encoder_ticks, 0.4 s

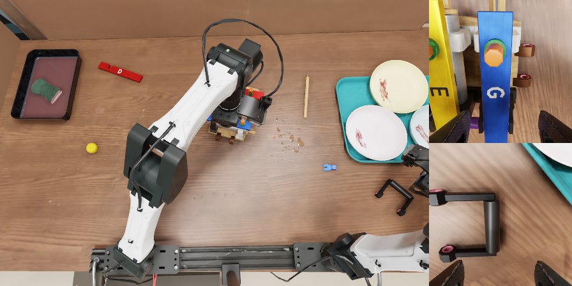R joints -54 99 66 -56 -1 -98, 181 -496 83, 2 -2 -100, 70 -72 3, 52. L joints -33 130 120 -80 -1 73, 371 12 122, 0 1 -100, -96 28 0, 51. Camera 63 38 795, 33 2 -95, -2 -100 -3
1434,3172,2794,1416,2038,929,52,1674,3528,3417,1134,2036,2877,51

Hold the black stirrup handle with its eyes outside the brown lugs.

1431,3192,2777,1435,2044,919,52,1674,3528,3417,1134,2036,2877,52
